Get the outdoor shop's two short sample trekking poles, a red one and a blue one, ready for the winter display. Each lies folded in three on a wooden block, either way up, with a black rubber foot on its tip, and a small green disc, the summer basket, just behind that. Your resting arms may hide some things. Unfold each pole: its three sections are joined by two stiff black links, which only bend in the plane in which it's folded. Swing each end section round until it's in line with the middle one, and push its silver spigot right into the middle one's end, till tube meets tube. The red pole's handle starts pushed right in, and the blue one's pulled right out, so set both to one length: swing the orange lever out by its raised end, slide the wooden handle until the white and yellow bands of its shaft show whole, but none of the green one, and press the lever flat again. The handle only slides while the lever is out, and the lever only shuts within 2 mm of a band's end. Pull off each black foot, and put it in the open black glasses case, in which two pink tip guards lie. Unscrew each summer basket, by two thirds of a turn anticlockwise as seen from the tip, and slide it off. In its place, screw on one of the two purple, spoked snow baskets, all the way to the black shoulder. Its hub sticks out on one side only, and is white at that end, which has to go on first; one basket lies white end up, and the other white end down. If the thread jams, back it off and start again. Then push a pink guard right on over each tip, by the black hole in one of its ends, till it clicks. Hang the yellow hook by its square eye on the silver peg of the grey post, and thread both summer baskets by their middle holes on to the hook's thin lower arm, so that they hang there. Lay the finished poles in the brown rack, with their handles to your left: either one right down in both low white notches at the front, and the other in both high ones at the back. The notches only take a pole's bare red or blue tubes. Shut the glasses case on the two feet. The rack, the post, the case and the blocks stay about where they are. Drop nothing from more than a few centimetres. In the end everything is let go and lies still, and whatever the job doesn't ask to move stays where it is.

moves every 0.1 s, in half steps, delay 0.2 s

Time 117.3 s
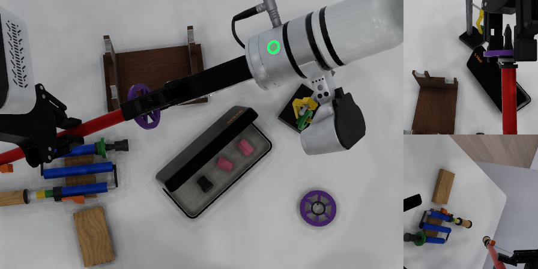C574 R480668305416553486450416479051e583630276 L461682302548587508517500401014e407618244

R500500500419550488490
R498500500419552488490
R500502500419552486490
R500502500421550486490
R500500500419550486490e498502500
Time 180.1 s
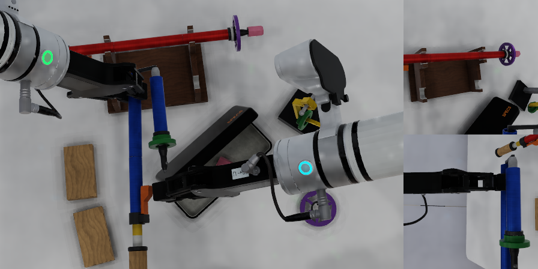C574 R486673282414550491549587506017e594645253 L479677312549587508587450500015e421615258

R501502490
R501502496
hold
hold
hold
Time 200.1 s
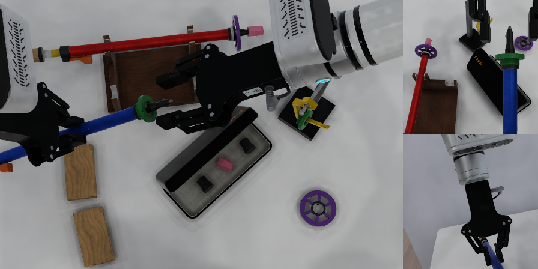C574 R486666306414549487496519598043e582636271 L462681302549587508516500401014e407618244

R486506498
R488506498
R488508497
R488506497
R490504499
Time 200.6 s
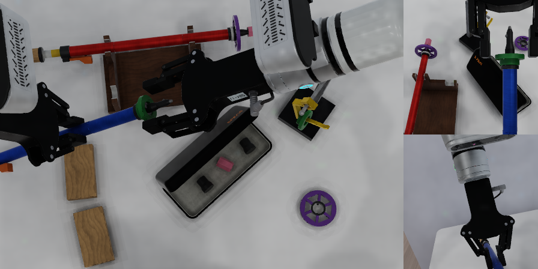C574 R483668305414549487496519598043e580637271 L462681302549587508516500401014e407618244

R494502499500500502477
R498502500500500500477
R500500500498500500484
R500500500498500500490
R500500500500500500490
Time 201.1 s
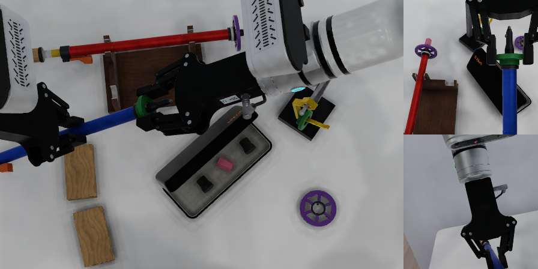C574 R481669305414549487496520598030e579637271 L461681302549587508516500401014e407618244

R502500500500500500490
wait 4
R502500500541476507490
R502500500581454512490
R502500500591450514490
R502500500593448514490
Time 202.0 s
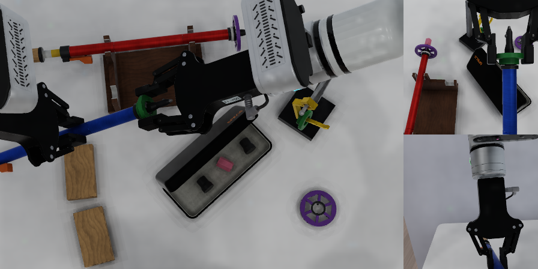C574 R481668305414549486479489597030e579637271 L461681302549587508516500401014e407618244

R502500500593448514490
R502500500591448514490
R502498502591448514490
R502498502591448514490
R502498500593448514490
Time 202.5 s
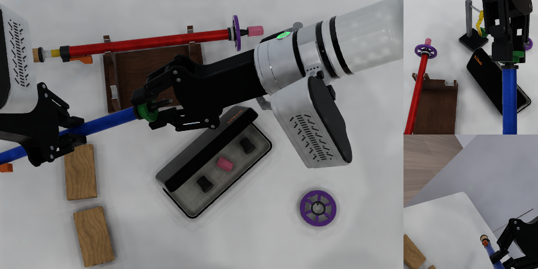C574 R482668305414549487451424543030e579638271 L461681302549587508516500401014e407618244

R502498500593448514490
R502500502591448514490
R502500502591448514490
R500498502591448514490
R500498500593448514490
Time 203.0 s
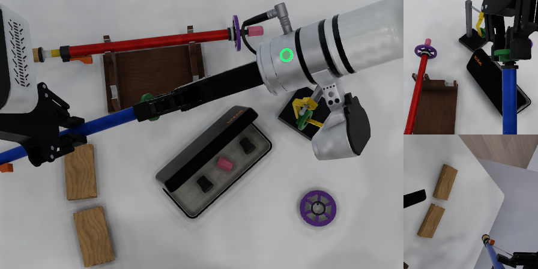C574 R482668305414549487469428438030e579638271 L462681302549587508516500401014e407618244

R502498500593448516490
R502498500593446516490
R502498500591448514490
R500498500591448514490
R500498500593448514490
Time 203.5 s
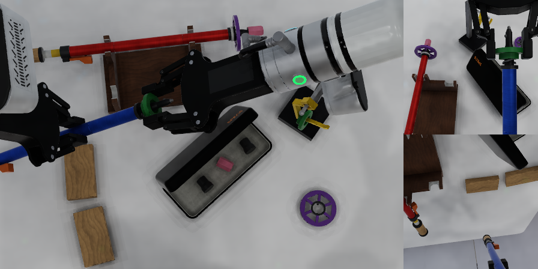C574 R483668305414549487513496401030e579637271 L462681302549587508516500401014e407618244

R500498500593448514490
R500498500593448514490
R502498500591448514490
R502498500591448514490
R502498500593448514490
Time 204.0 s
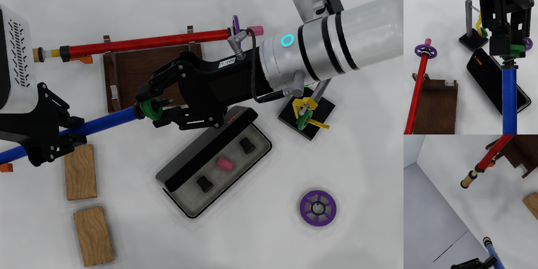C574 R483667305414549487550577460030e579637271 L462681302549587508516500401014e407618244

R500498500593446514490
R502498500593446514490
R504496501552470507490
R508494501510494501490
R510494501
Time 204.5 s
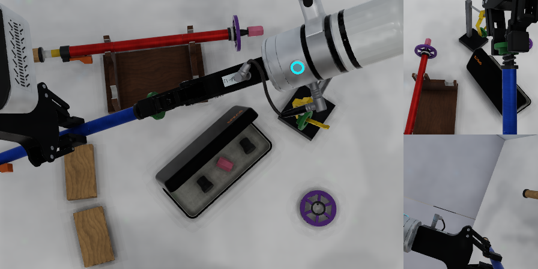C574 R484667306414549487540582542030e579637271 L462681302549587508516500401014e407618244

R510494501
R506496499
hold
hold
hold
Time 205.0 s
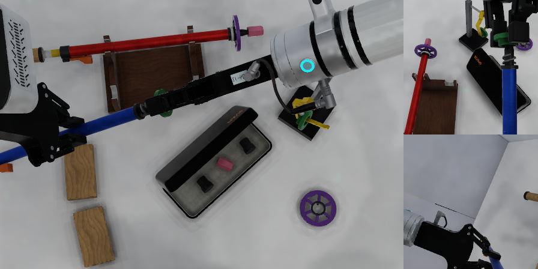C574 R486666306414549487539581544030e581636272 L462681302549587508516500401014e407618244

hold
R526484503
R551470509
R553472513
R556480507504502499490
R566484504508502497490
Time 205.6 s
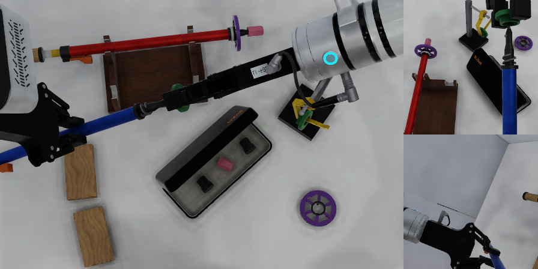C574 R492662307414549486539581544030e584635271 L462681302549587508516500401014e407618244

R566490506508502497490
R562512502517502494490
R563530496525502493490
R553534497521504493490
R553534499521504493490
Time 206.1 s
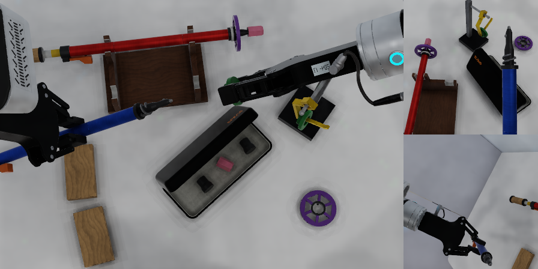C574 R508662307415553494542573554030e595635266 L462681302549587508516500401014e407618244

R557534497527504493490
R553534499521506493490
R553534497521506493490
R559534497527504493490
R551532496521504495490
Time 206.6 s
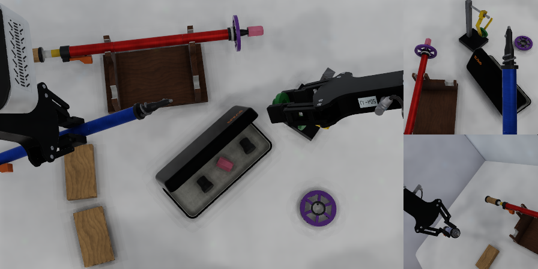C574 R520669306418558506547560565030e602639253 L462681302549587508516500401014e407618244

R551532496521504495490
R557534495525504493490
R551534496519506492490
R549532496521506495490
R555534495527504493490
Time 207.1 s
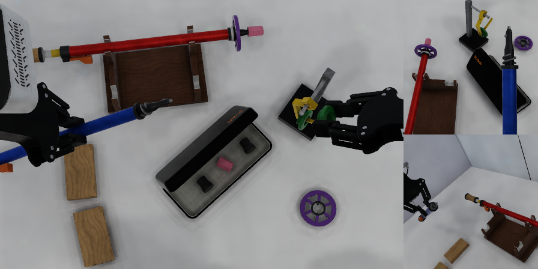C574 R535678304423560522552540576030e606643236 L462681302549587508516500401014e407618244

R551532494519506494490
R547536496521506495490
R551544498527504493490
R541538497517506496490
R516546504517506496490
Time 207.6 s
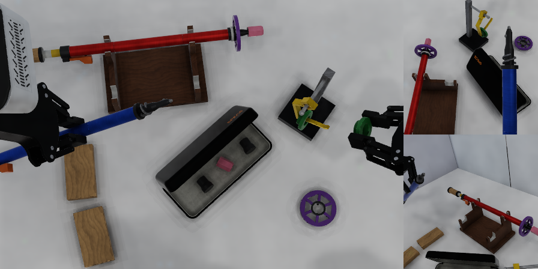C574 R548687303427558537555517582030e603646222 L462681302549587508516500401014e407618244

R501558508521504495490
R498566504517504496490
R499536504510504499490
R489526509
R482524516502502500490
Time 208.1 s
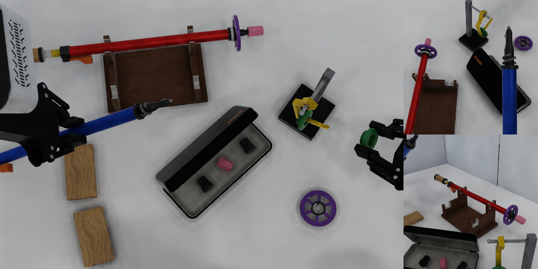C574 R550698304430554546557504582030e597649214 L462681302549587508516500401014e407618244

R478522515
R482518514504500499490
R487516510
R489512509
R489510509
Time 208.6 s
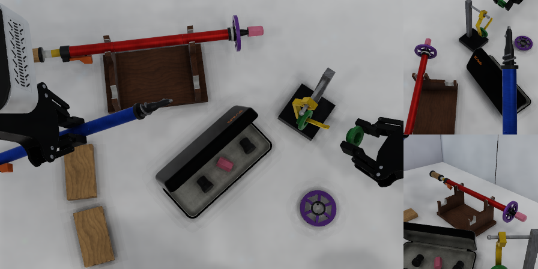C574 R546703307431554548558501581030e593651215 L462681302549587508516500401014e407618244

R489510507
R489510507502500500490
R491510507e506498503
R493508505e512494502
R499502504
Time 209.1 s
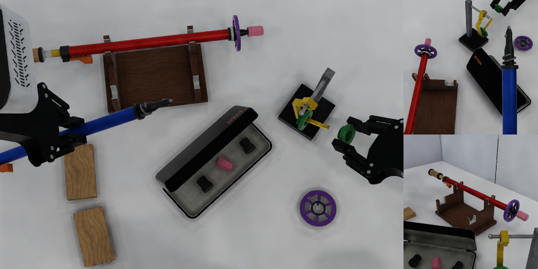C574 R544706308431553549558501581030e591652216 L462681302549587508516500401014e407618244

hold
hold
hold
R489508511
R478516517
R473520519
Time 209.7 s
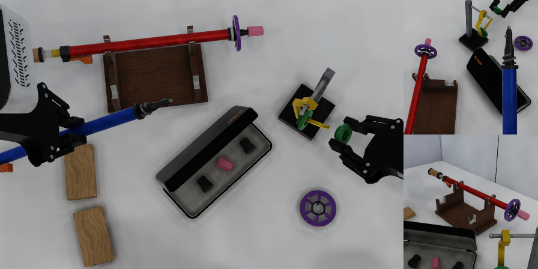C574 R543707309431553549558501581030e592652217 L462681302549587508516500401014e407618244

R474520517
R474522517
R474524517e499502522
R483514510502498500514e506498515
R497502506502498500512
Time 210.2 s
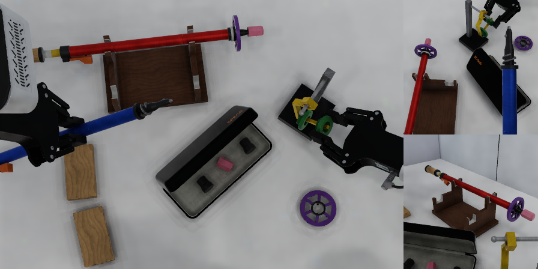C574 R538712313431553549558501581030e590653221 L462681302549587508516500401014e407618244

R502500502500500500509
hold
hold
hold
R520486486
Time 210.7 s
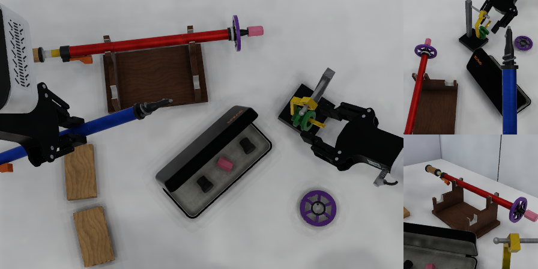C574 R536713314430553549558501582041e591653222 L462681302549587508516500401014e407618244

R538472473
R553468464
R551468464
R534468468490502487521
R518470468479500471521
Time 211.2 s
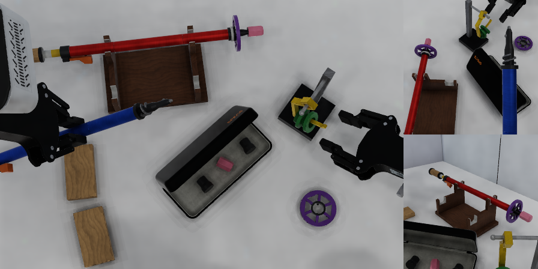C574 R543707309430552549558500582041e595650218 L462681302549587508516500401014e407618244

R510472471480496463513
R514478471480496463500
R505484472480496463500
R501490474478496463500
R495502473480496465500
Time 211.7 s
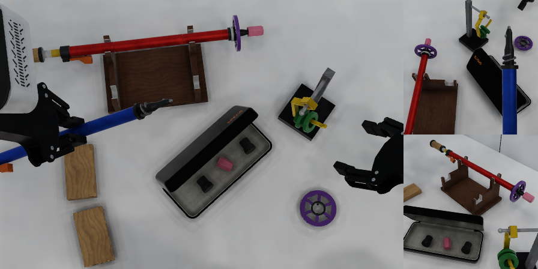C574 R546699301446575538559502581061e604645220 L462681302549587508516500401014e407618244

R491510475480496465500
R485520474478496465500
R477524477480496467500
R477526477482498469500
R480520479483498474500e448496574
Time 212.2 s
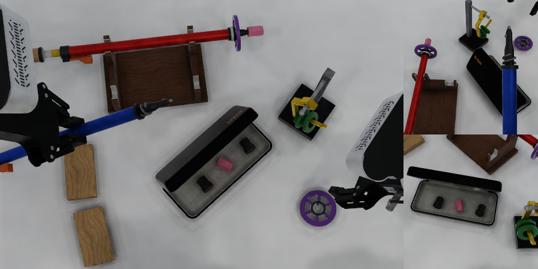C574 R545702293472594520559501581061e602644242 L462681302549587508516500401014e407618244

R484516484486496480500e456492559
R491508493493496489500
R491506493495500491500
R495510491493502489500
R491510489491498491500
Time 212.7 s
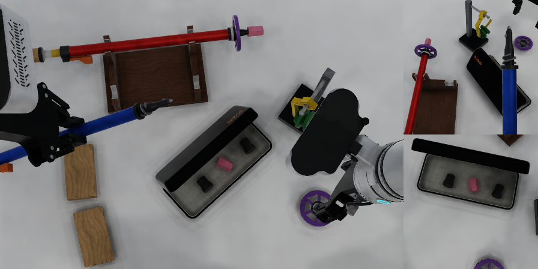C574 R541707289490599508559500581061e590644258 L462681302549587508516500401014e407618244

R493508491493498491500
R493508489493500491500
R493508491493500491500
R493508493495500491500e485486524
R495504495e496488520
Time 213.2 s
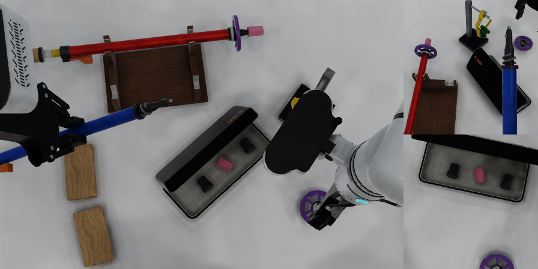C574 R540709287497600502558500581061e585644262 L462681302549587508516500401014e407618244

hold
hold
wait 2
R500530500
R500554500
R502554498
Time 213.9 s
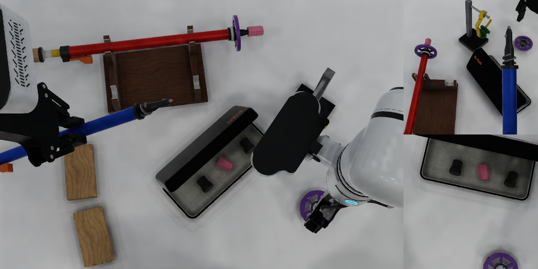C574 R539711286500600500558500581061e583642264 L462681302549587508516500401014e407618244

R500544498
R500538498
R501532496
R500524498
R500520498
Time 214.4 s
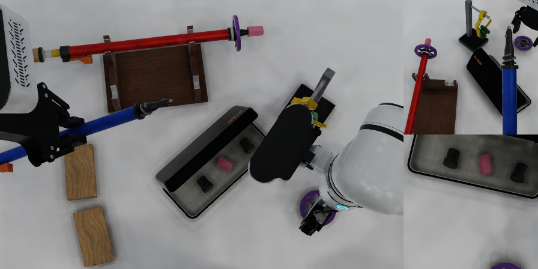C574 R539723286500600500558500581061e584645260 L462681302549587508516500401014e407618244

R500514498
R500512498
R500514498
R500516498
R500516498e502498502
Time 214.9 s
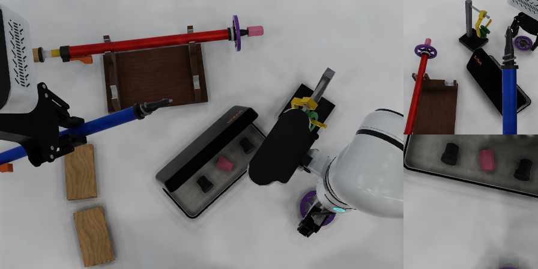C574 R539726286500600500558500581061e584646259 L462681302549587508516500401014e407618244

R500510498e503496504
R502504500500500500479
R500500502500500500479
R500500500500500500486
R500500500500500500489
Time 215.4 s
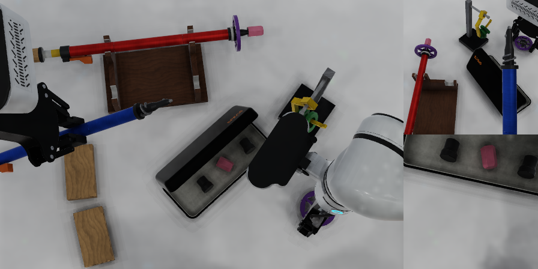C574 R539729286500600500558500581051e584645260 L462681302549587508516500401014e407618244

R500500500500500500490
R500500500500500500490
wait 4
R500456500
R500410500
R493388507499498506490
R491390511499498510490
R475402521497500522490
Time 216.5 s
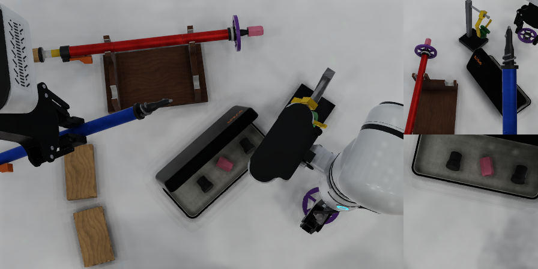C574 R538717286499600500558501581051e585643262 L462681302549587508516500401014e407618244

R462412527496500532490e529460528
R458424529494500535490e532464520
R454430532495498536490
R454436530495500538490
R452434530495500538490
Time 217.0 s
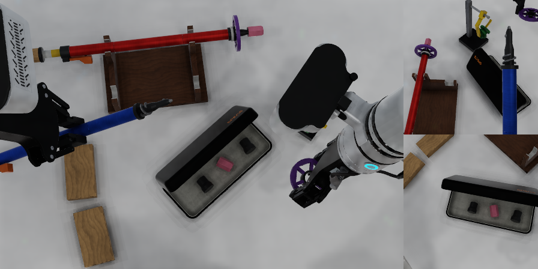C574 R530694291475597495556518581051e590635269 L462681302549587508516500401014e407618244

R454436530493502537490
R452436530493502537490
R452434530493500537490
R452432530493500539490
R450432530493500539490
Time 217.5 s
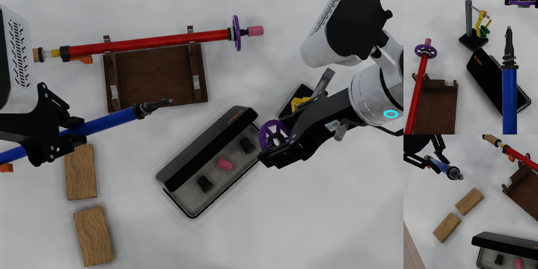C574 R518678299444582491546540579051e591633270 L462681302549587508516500401014e407618244

R450434528493500537490
R442434527495500538490
R438436526495500540490
R444470513495500526490
R456500500497500510490
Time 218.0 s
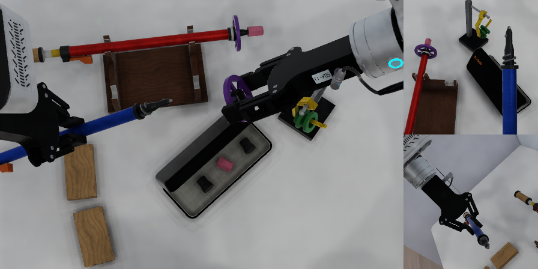C574 R503659307418555487527558577051e587633272 L462681302549587508516500401014e407618244

R464512495
R472510498
R478508497
R482506498
R484506498500500502490
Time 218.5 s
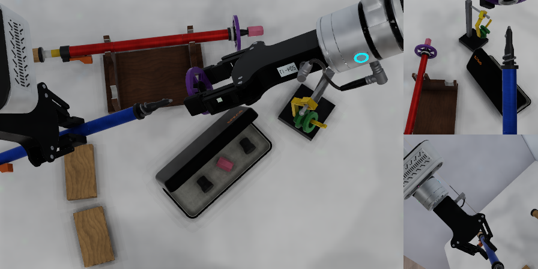C574 R495661307415552486525560576051e582635272 L462681302549587508516500401014e407618244

R484504498
R486506498
R486506500
R490504501
R494502499
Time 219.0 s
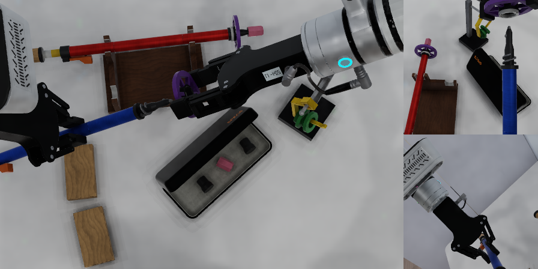C574 R492662307415551486524561576051e581636272 L462681302549587508516500401014e407618244

hold
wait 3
R486508496
R474516495502502498490
R469518492
R472516495
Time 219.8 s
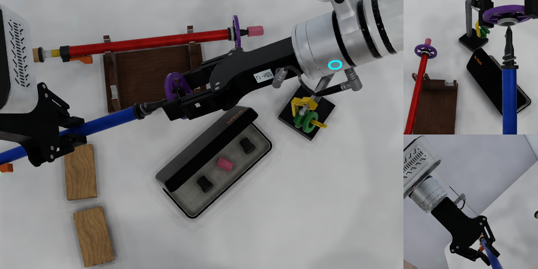C574 R489664307415552487525560576051e579637272 L462681302549587508516500401014e407618244

R482512496
R484508498
R486508500
R490506499
R492506499
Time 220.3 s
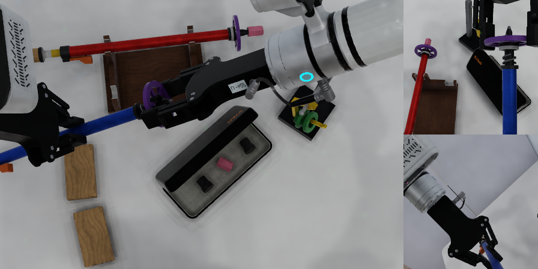C574 R484666306415552488525560576051e576638271 L462681302549587508516500401014e407618244

R490506499498498500490
R490504499
R494502499460524495490
R496500499421548488490
R496500499409554486490
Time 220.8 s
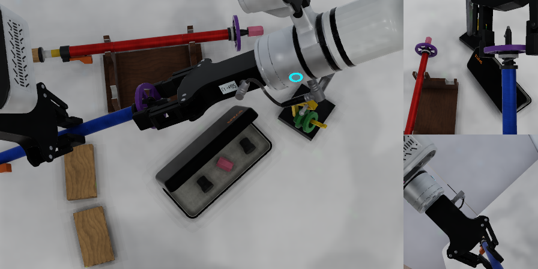C574 R482668306415552487532568566051e574638271 L461682302548587508517500401014e407618244

R496500498409554486490
R496500498409554486490
R496500498409554486490
R496500498409554486490
R496500498409554484490
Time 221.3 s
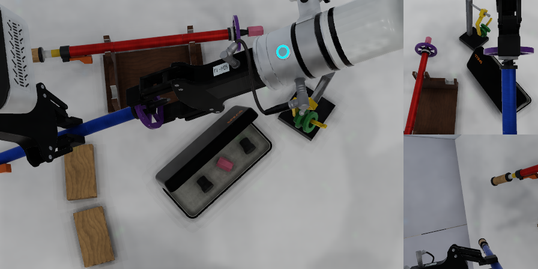C574 R482668306415551487553582481051e573639271 L461681302549587508517500401014e407618244

R496500498409554484490
R496500498409556486490
R496500498409556486490
R494500497409554486490e504500501
R494500497409554486490e506498501
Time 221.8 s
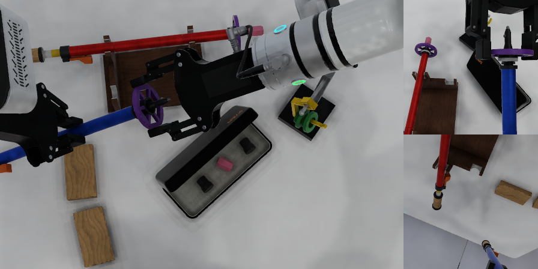C574 R482668306416552487528522407051e572640271 L461681302549587508517500401014e407618244

R496500499409556486490
R496500499411556487490
R496500499411556487490
R496500499448530493490
R496500499488506500490
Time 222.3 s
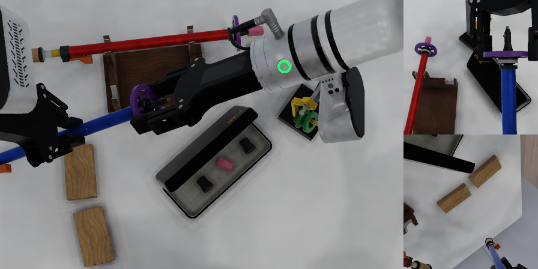C574 R481668305416552487476441423051e572640270 L461682302548587508517500401014e407618244

hold
hold
hold
R498500500469520494490
R498500500435540490490
R498498500427544489490
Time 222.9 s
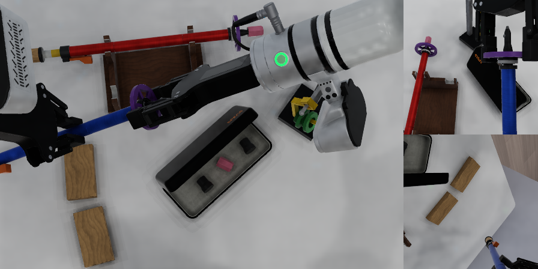C574 R481669305415552487466429438051e571640270 L461682302548587508517500401014e407618244

R498500498427544489490
R498500498427544489490
R498500500425546488490
R498500500425546488490e506498501
R498500500427544489490e508496503
